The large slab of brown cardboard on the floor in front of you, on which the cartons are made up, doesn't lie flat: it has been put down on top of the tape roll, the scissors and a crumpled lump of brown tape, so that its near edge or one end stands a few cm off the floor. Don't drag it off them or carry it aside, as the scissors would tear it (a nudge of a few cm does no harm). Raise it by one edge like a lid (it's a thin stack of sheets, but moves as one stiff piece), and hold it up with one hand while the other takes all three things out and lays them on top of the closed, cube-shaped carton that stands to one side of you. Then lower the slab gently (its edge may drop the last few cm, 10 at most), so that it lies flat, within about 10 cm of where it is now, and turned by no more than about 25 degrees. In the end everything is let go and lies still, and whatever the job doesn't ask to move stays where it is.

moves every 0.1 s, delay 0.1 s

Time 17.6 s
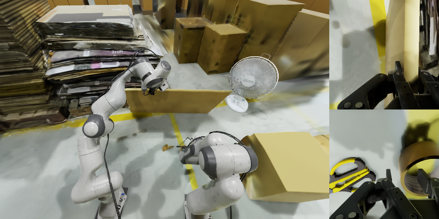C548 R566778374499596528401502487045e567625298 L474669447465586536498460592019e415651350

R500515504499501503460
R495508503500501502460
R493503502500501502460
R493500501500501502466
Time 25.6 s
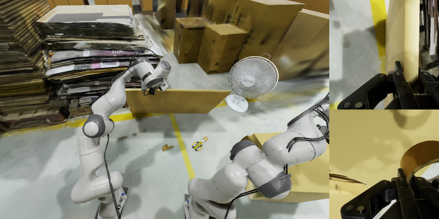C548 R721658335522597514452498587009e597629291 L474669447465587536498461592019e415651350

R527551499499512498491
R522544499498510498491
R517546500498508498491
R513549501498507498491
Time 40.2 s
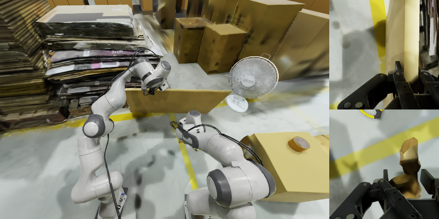C548 R556738377498600499479498402053e570622271 L474668447465586536498460592019e415651350

R564452472501518497490
R564453473501518497490
R565454474501518497490
R565453476501518497490
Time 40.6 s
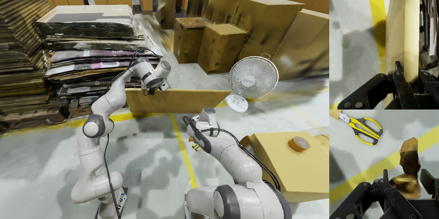C548 R575724371498600499463498407053e572623257 L474668447465586536498460592019e415651350

R566453477500518497490
R566454477500518497490
R566455478500519497490
R567456478499519497490
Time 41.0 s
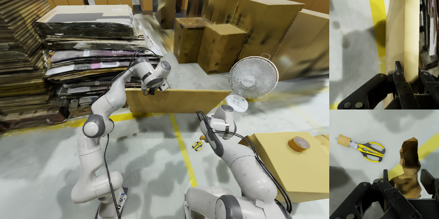C548 R593711366497600501448499415053e571625249 L474668447465586536498460592019e415651350

R568457478499519497490
R568458479498519497490
R562463481498517497490
R556468483498515497490
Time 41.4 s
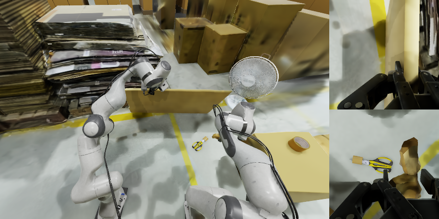C548 R611698360497600502435500424053e570626247 L474668447465586536498460592019e415651350

R551473485497514497490
R538482489497511497490
R539483490496511497490
R541483489496512497490
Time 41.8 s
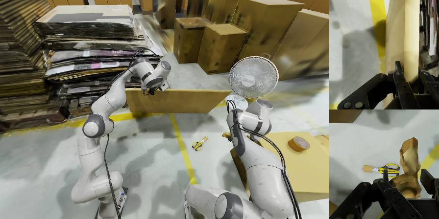C548 R622691357497600503428500431053e570625248 L474668447465586536498460592019e415651350

R547480487496513497490
R540484489497511497490
R541483488497511497490
R543483487496511497490
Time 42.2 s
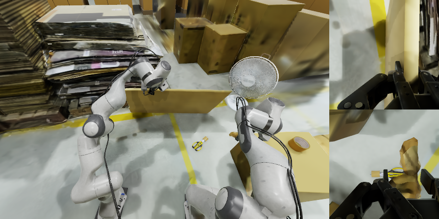C548 R632686355498600503422500438053e571624251 L474668447465586536498460592019e415651350

R548480485496512498490
R540484487496510498490
R542485487496511498490
R543485487496511498490
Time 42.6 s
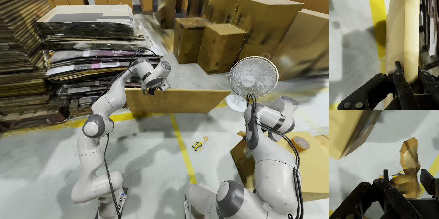C548 R643681352498600503417500445053e572624255 L474668447465586536498460592019e415651350

R548483486496512498490
R540486488496510498490
R541486488496510499490
R543487488497510499490
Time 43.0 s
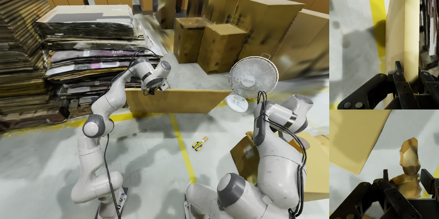C548 R653676349499600502412500453053e574623260 L474668447465586536498460592019e415651350

R549486486497511499490
R539489489497509500490
R540491489497509500490
R542493490498510500490
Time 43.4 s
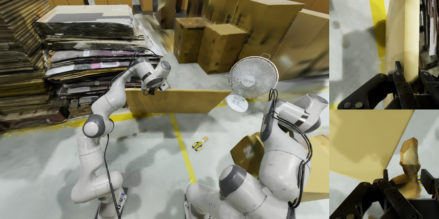C548 R664673346500600502408501460053e577622266 L474668447465586536498460592019e415651350

R548493488498511500490
R539495489498509501490
R540503489497509501490
R540511490497510500490
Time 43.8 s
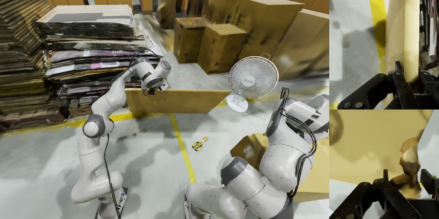C548 R675672343500600502405501468053e580622273 L474668447465586536498460592019e415651350

R544518488497512500490
R537529490498510500490
R530538494499508499490
R521545497499507498490
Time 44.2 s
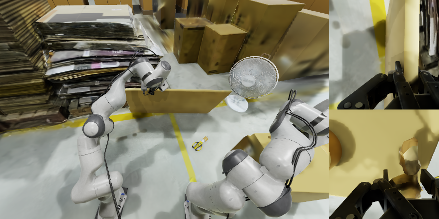C548 R685679340498600500403499477053e583623279 L474668447465586536498460592019e415651350

R513536498499505498490
R507524498500504499526
R505511497501504499526
R504504497501504498526
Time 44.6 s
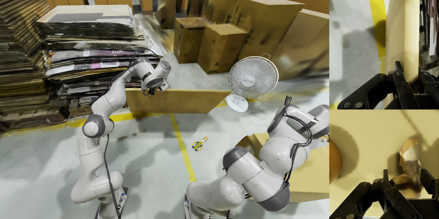C548 R687687341498600499402498478059e584623281 L474668447465586536498460592019e415651350

R504502497501503498521
R504502498501503498512
R503502498501503498500
R502502497501503499500
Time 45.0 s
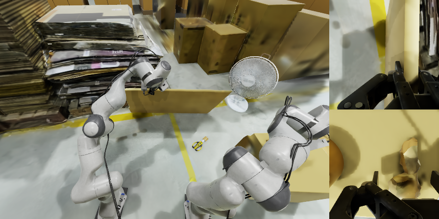C548 R688687341499600499402499479080e584623281 L474668447465586536498460592019e415651350

R500502498
R499501498
hold
R498499500
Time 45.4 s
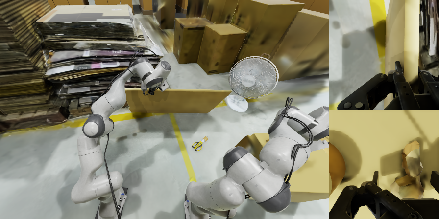C548 R688688340500600500402500481080e584623281 L474668447465586536498460592019e415651350

R499499501
hold
R500476500
R501452499
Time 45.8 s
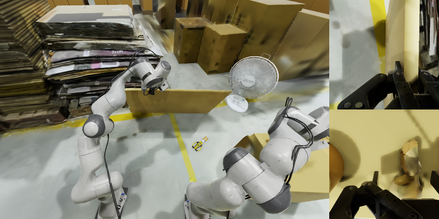C548 R688687340500600501402500481080e584623280 L474668447465586536498460592019e415651350

R485439510499504500490
R468436520499507500490
R454441531498510501492
R447447534497511501500
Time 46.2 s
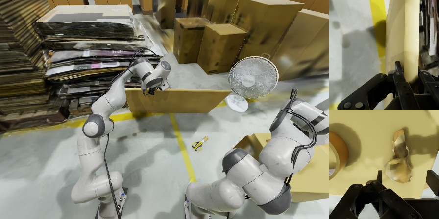C548 R679669347500600503401501488069e582623279 L474668447465586536498460592019e415651350

R446450533496512501500
R448451532496512500500
R465465520496509500500
R481479508495505500500
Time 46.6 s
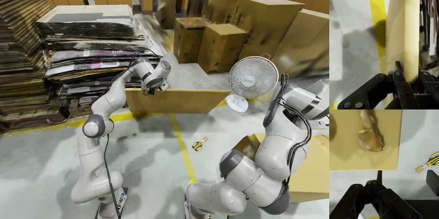C548 R665657357500600504400500497069e581622278 L474668447465586536498460592019e415651350

R495491499495503500500
R501497495495502500500
R502499496495501500500
R501499496495500500500
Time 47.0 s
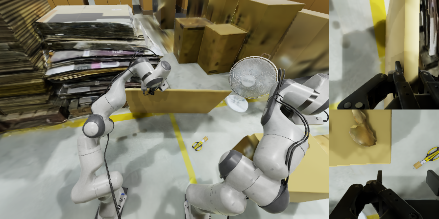C548 R663655357500600503400500500069e580622279 L474668447465586536498461592019e415651350

R502499498496500500500
R502499500
R503499501
R502500500
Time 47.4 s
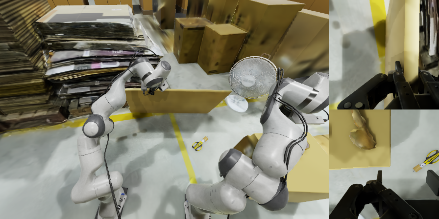C548 R664655357500600500400500500069e581623280 L474668447465586536498461592019e415651350

hold
hold
hold
hold
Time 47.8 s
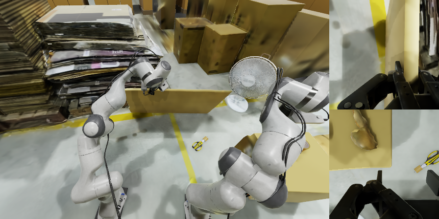C548 R664655357500600499400500501069e581623282 L474668447465586536498461592019e415651350

hold
hold
hold
hold
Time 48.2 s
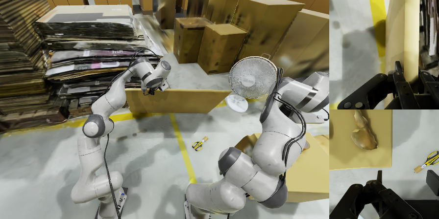C548 R664654357500600499400500500069e581623282 L474668447465586536498461592019e415651350

hold
R498502502e499500498
R497509510501502500500e499500500
R496520521500505499500e499500503
R493535534500509499500e499501508
R492550548500513498500e499501512
R488565559500515498500e499502517
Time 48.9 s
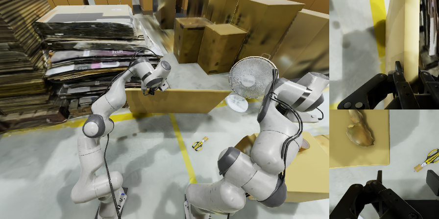C548 R661660363500600498400501504069e581623283 L474668447465586536498461592019e415651350

R483578565500518498500e499503520
R476588567501520498500e498503521
R468596566502522498500e497504521
R458601562503523498500e497504521
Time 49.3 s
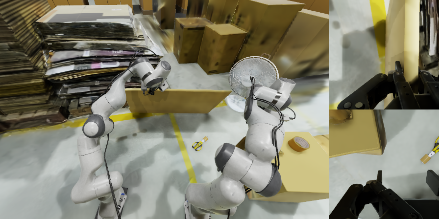C548 R654687385504600496403504523069e580624291 L474668447465586536498461592019e415651350

R450605556503525499500e496504520
R442607547504525500500e496505520
R438607538504526501500e496505519
R435605528504526502500e496505518
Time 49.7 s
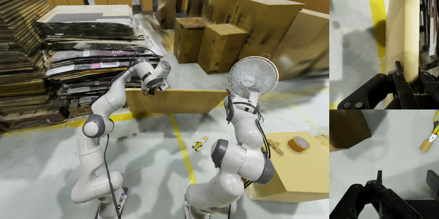C548 R639715398505600496409506541069e579626297 L474668447465586536498461592019e415651350

R433600518504526502500e497505518
R435593509504525503500e497505516
R439584501504524503500e497505514
R444574495504523503500e498505512
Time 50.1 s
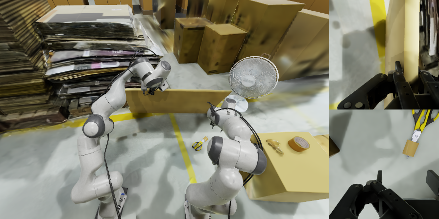C548 R619744403503600497419505559069e577628303 L474668447465586536498461592019e415651350

R450563491504521503500e498504510
R458552489503519503500e498503508
R468539489503516503500e499502506
R480526492503513502500e499501503
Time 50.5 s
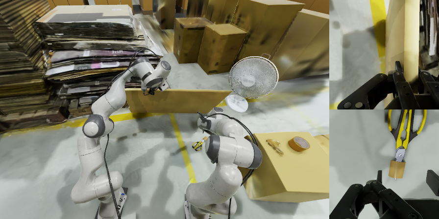C548 R604761400502600497429503570069e577629307 L474668447465586536498461592019e415651350

R490514495503510502500e500500501
R497507497502508502500
R500504499502506502500
R500503500502505502500
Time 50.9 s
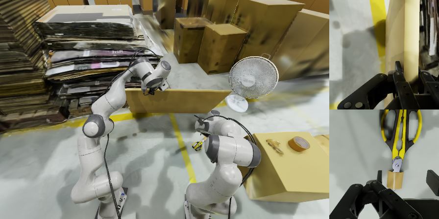C548 R602764399501600498432502573069e576629307 L474668447465586536498461592019e415651350

R499503500502505502500
R498503500502505502500
R499503499502504501500
R499502499501503501500
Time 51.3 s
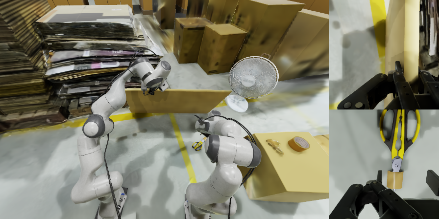C548 R602764399500600499434500575069e577629307 L474668447465586536498461592019e415651350

hold
hold
hold
hold
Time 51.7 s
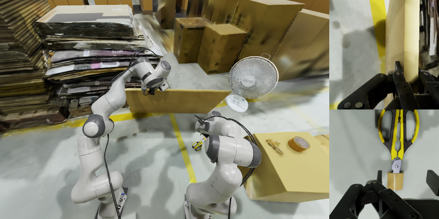C548 R601765399499600500435500576070e577630308 L474668447465586536498461592019e415651350

R501514500
R501529500
R501540500
R501549500499501500500
R501553501
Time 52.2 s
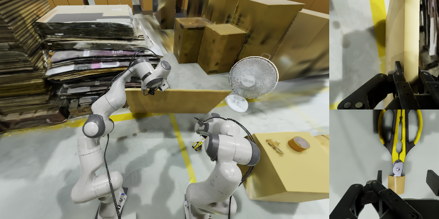C548 R601773399500600500435499576070e578632312 L474668447465586536498461592019e415651350

R502551502
R502539503
R502528504
R502515506
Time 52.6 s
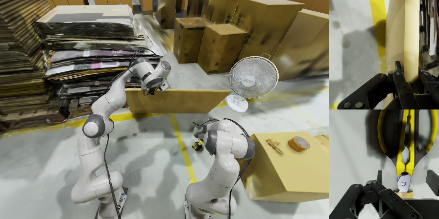C548 R601785397499600500436500577070e580636319 L474668447465586536498461592019e415651350

R502506507
R502502507500500500460
R502501506500500500460
R502502505500500500460
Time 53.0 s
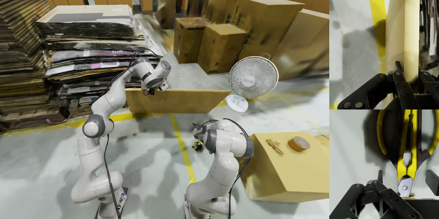C548 R601787398499600500436500577058e580637321 L474668447465586536498461592019e415651350

R502502505500500500460
R502502504500500500460
R501502503499500500460
R501502502499500500460
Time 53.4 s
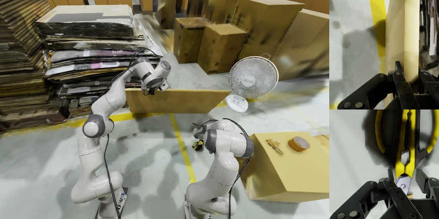C548 R602786399500600500436499577040e580638321 L474668447465586536498461592019e415651350

R501502501499500500460
R501502501
R500502500
R500502500
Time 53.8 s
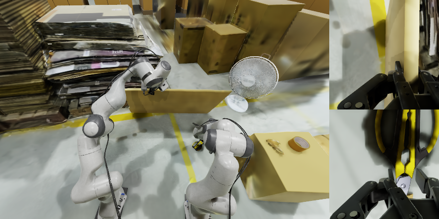C548 R602786399500600500436500577039e580638321 L474668447465586536498461592019e415651350

R500502500
R500478499
R500454499
R501431498500501499490
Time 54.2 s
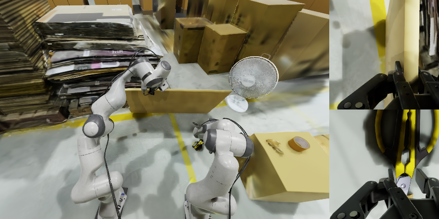C548 R602783400499600499436500577039e579636318 L474668447465586536498461592019e415651350

R501412495
R500426491
R499449488
R499473486
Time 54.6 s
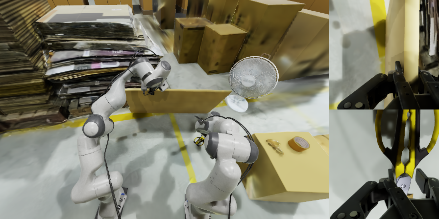C548 R603766403499600500437499578039e578632312 L474669447465586536498461592019e415651350

R498490485
R498495485
R499494487
R499492490
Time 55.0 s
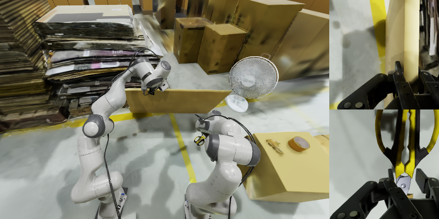C548 R602765400499600499437500578039e577630308 L474669447465586536498461592019e415651350

R500491493
R500492496
R500496497
hold
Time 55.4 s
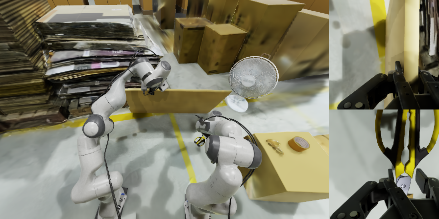C548 R602763399500600500437500578039e576629306 L474669447465586536498461592019e415651350

hold
R501502501
R501502502
R501502503
